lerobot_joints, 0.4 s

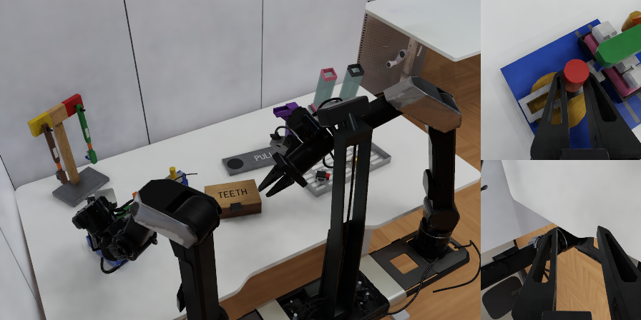R joints 57 102 -66 3 19 72, 198 63 130, 12 78 -61, -6 -61 -79, 33. L joints 30 89 -27 -24 -33 22, 320 410 69, 82 -12 -57, -15 -99 0, 17. Camera -504 504 922, 68 -36 -65, -48 -88 -1
{"right_j1.pos": 56.7, "right_j2.pos": 102.3, "right_j3.pos": -66.1, "right_j4.pos": 2.9, "right_j5.pos": 18.7, "right_j6.pos": 71.5, "right_grip.pos": 34, "left_j1.pos": 30.3, "left_j2.pos": 88.9, "left_j3.pos": -26.9, "left_j4.pos": -23.8, "left_j5.pos": -32.6, "left_j6.pos": 21.6, "left_grip.pos": 18}

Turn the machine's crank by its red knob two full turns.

{"right_j1.pos": 56.7, "right_j2.pos": 102.3, "right_j3.pos": -66.1, "right_j4.pos": 2.9, "right_j5.pos": 18.7, "right_j6.pos": 71.5, "right_grip.pos": 35, "left_j1.pos": 34.4, "left_j2.pos": 91.8, "left_j3.pos": -30.6, "left_j4.pos": -21.4, "left_j5.pos": -35.9, "left_j6.pos": 24.9, "left_grip.pos": 11}
